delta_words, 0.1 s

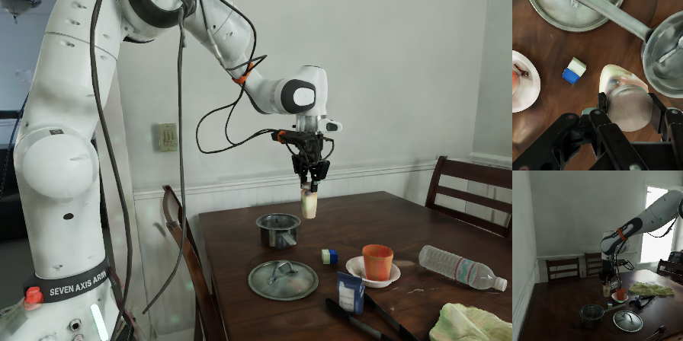R 151 253 893, -3 100 3, -56 -4 83, 43. Camera 482, -1 21 98, 100 4 0

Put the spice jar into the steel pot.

R left 25 up 2 away 23 tipnear 1 cw 4 tipright 1 close 40
